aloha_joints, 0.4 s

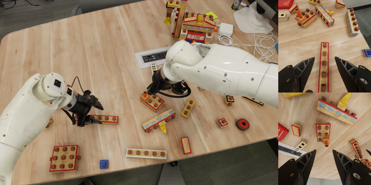R joints 12 -43 -30 -84 -85 -47 -7, 536 -194 144, 30 23 -93, -59 81 1, 45. L joints 27 -68 -24 -53 -3 7 -79, 493 46 67, -14 -49 -86, -96 27 0, 59. Camera 171 -46 744, 50 -12 -86, -24 -97 0
[0.480, -1.179, -0.421, -0.927, -0.052, 0.124, -1.372, 0.65, 0.215, -0.745, -0.530, -1.471, -1.489, -0.821, -0.119, 0.49]

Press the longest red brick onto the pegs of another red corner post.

[0.502, -1.235, -0.401, -0.856, -0.039, 0.080, -1.335, 0.66, 0.217, -0.745, -0.532, -1.471, -1.487, -0.820, -0.119, 0.49]
